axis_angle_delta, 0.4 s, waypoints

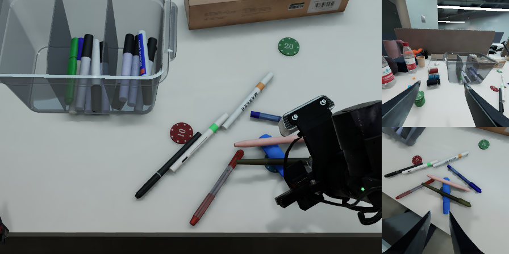R 304 -168 94, 41 29 -86, 52 -85 -5, 37. L 250 300 178, 100 -1 -1, -1 -100 0, 88. Camera 0 1 847, 44 -1 -90, 2 -100 2

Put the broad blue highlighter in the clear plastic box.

right position: -0.5 -1.2 -0.8; rotation: -0.97 -0.22 0.12 2.1; gripper: 3.8
left position: 0.0 0.0 0.0; rotation: 0.96 -0.21 0.20 0.1
